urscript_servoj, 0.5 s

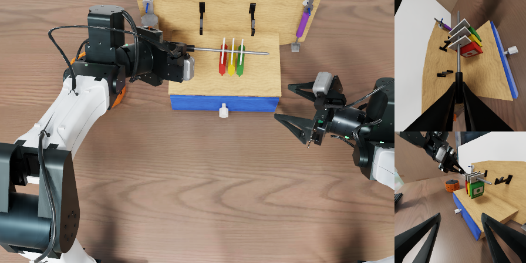R joints -4 94 35 29 -67 -23, 352 -127 165, 42 89 -19, 90 -44 -6, 70. L joints -9 105 70 -6 39 87, 460 84 189, 51 -70 -50, -67 4 -74, 13. Camera 11 34 915, 35 2 -94, 1 -100 -2
servoj([-0.0760, 1.6398, 0.6181, 0.5133, -1.1756, -0.4087]) # right
rq_move(59) # right
servoj([-0.1510, 1.8249, 1.2186, -0.1018, 0.6813, 1.5266]) # left
rq_move(219) # left

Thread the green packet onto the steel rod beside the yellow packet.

servoj([-0.0865, 1.6118, 0.6360, 0.5075, -1.2207, -0.4361]) # right
rq_move(58) # right
servoj([-0.1502, 1.9642, 1.4411, -0.1314, 0.6020, 1.4953]) # left
rq_move(255) # left
